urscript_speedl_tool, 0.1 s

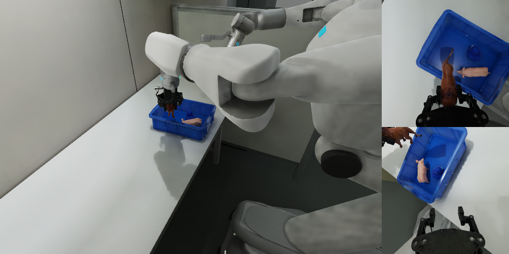R 107 435 886, -44 79 -41, -18 37 91, 47. L -78 440 680, -9 91 40, 98 0 20, 32. Camera 586, 0 62 78, 100 0 0

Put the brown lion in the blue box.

speedl(in_tool([0.000, 0.000, 0.000, 0.00, 0.00, 0.00]), a=5) # right
rq_move(85) # right
speedl(in_tool([0.091, 0.072, 0.231, 0.07, -0.01, -0.22]), a=5) # left
rq_move(254) # left
